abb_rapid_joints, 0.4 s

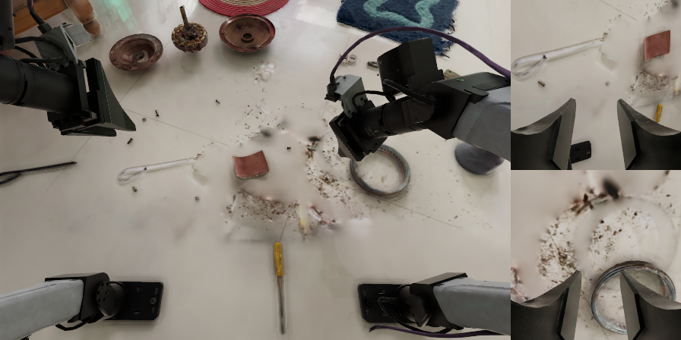R joints 15 89 64 -38 -12 -29, 326 -201 95, 37 31 -88, 72 -70 5, 41. L joints 3 81 80 -63 19 -7, 298 265 205, 43 -30 -85, 0 -94 34, 45. Camera 54 8 551, 41 1 -91, 1 -100 0
T_ROB_R: MoveAbsJ [15.2,89.0,63.6,-38.1,-12.0,-28.6], vmax, fine, tool0;
T_ROB_R: g_MoveTo 41.5;
T_ROB_L: MoveAbsJ [2.8,80.7,79.9,-62.8,18.9,-6.5], vmax, fine, tool0;
T_ROB_L: g_MoveTo 45.4;

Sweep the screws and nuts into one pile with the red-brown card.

T_ROB_R: MoveAbsJ [8.4,81.6,58.5,-34.9,-7.3,-19.7], vmax, fine, tool0;
T_ROB_R: g_MoveTo 40.4;
T_ROB_L: MoveAbsJ [-1.7,82.9,68.2,-45.7,30.2,-17.8], vmax, fine, tool0;
T_ROB_L: g_MoveTo 45.0;
